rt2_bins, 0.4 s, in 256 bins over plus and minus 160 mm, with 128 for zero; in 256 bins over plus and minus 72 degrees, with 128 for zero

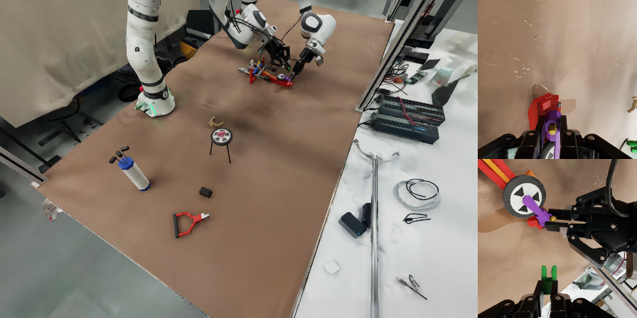R 541 -49 154, 73 2 -68, 43 76 48, 13. L 560 14 57, -27 -65 -71, 0 -74 67, 20. Camera 855 -1124 852, -29 49 -82, 87 49 -2

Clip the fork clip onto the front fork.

0 128 128 128 128 128 128 255 128 127 128 128 128 128 244
